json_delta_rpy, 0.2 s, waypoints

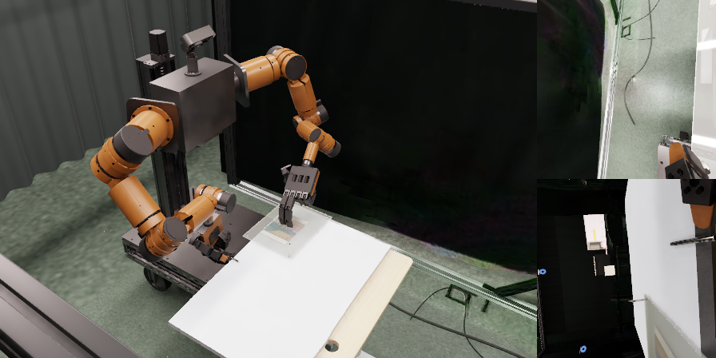R 277 -271 -18, 97 -13 -20, 5 -72 69, 32, tips -94 -78 145, -91 -108 147, -67 -125 145, -37 -90 42, -19 -109 34. L 339 156 32, -9 41 -91, 72 -61 -35, 151, tips -95 46 167, -185 204 102, -161 229 98, -37 91 43, -18 109 35. Camera 1210 -1358 1351, -46 68 -56, 83 56 0

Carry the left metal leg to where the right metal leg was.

{"right": {"position": {"x": -1.0, "y": 1.9, "z": 1.0}, "rotation": {"roll": 7.0, "pitch": 0.7, "yaw": -2.0}, "thumb": {"thumb_x": 0.3, "thumb_y": -0.7, "thumb_z": -0.7}, "index": {"index_x": -0.5, "index_y": -0.6, "index_z": 0.2}, "middle": {"middle_x": -0.1, "middle_y": -0.2, "middle_z": 0.1}, "ring": {"ring_x": 0.0, "ring_y": -0.1, "ring_z": 0.4}, "little": {"little_x": -0.1, "little_y": -0.3, "little_z": 0.2}}, "left": {"position": {"x": -0.2, "y": 0.0, "z": -0.1}, "thumb": {"thumb_x": 0.5, "thumb_y": 0.0, "thumb_z": -0.1}, "index": {"index_x": -0.2, "index_y": 0.1, "index_z": -0.2}, "middle": {"middle_x": -0.3, "middle_y": 0.3, "middle_z": -0.3}, "ring": {"ring_x": 0.0, "ring_y": 0.0, "ring_z": 0.2}, "little": {"little_x": 0.0, "little_y": 0.0, "little_z": 0.1}}}
